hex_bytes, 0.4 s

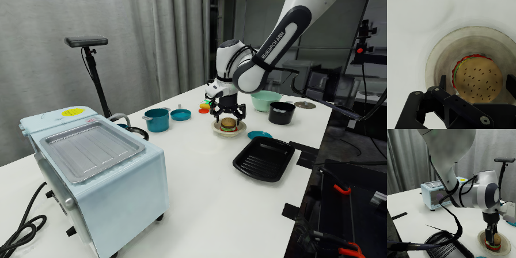R 144 385 783, 9 97 24, 94 0 -35, 88. Camera 431, -1 46 89, 100 3 0

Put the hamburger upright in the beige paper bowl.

84280762F7F77FE80200A
